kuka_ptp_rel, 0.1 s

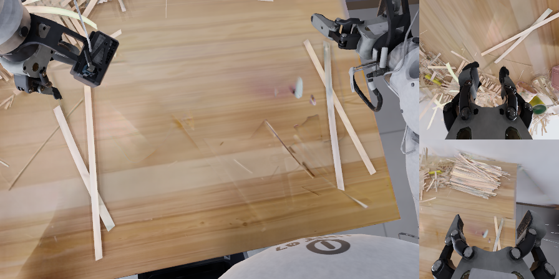R joints -89 -75 91 -127 -74 0 63, 459 -240 204, 82 13 -56, 16 -99 -1, 120. L joints -17 -46 37 -82 74 -57 18, 413 225 143, -17 -32 -93, -86 50 -2, 41. Camera 181 160 857, 14 -20 -97, -17 -97 18

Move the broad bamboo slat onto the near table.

L: PTP_REL {A1 -1.57, A2 -2.62, A3 3.00, A4 -0.31, A5 2.21, A6 2.16, A7 1.85}
L: GRIP(40.6)
